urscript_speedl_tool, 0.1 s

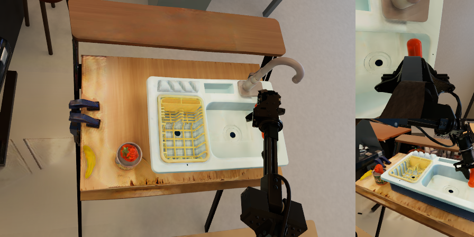R 439 659 273, 47 88 6, 87 -47 14, 22. Camera 738, 26 90 34, 96 -28 0

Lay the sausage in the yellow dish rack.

speedl(in_tool([-0.001, 0.003, 0.005, 0.00, 0.00, 0.00]), a=5)
rq_move(255)
